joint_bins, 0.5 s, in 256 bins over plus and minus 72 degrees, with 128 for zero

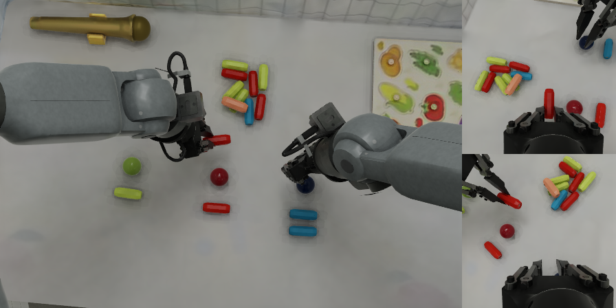R joints 43 51 -114 108 116 -24 10, 402 -98 84, 9 31 -95, 67 -72 -17, 26. L joints -39 -64 112 -97 -81 23 7, 437 49 82, 10 -34 -93, -97 -24 -2, 17. Camera 118 -16 1331, 23 2 -97, 9 -100 0

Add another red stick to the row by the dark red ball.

110 148 153 112 187 174 181 77 135 131 132 104 147 128 114 0
